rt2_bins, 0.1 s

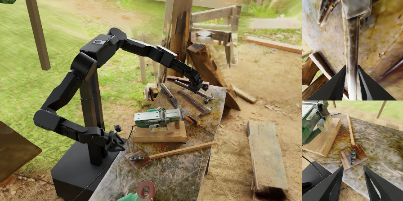R 320 -416 116, 70 39 -60, 49 -87 1, 49. L 556 399 30, 8 35 -93, -38 -85 -36, 29. Camera 862 -1469 1219, -28 78 -56, 94 34 0

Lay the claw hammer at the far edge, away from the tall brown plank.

0 128 128 128 128 128 128 128 137 122 132 129 126 114 255
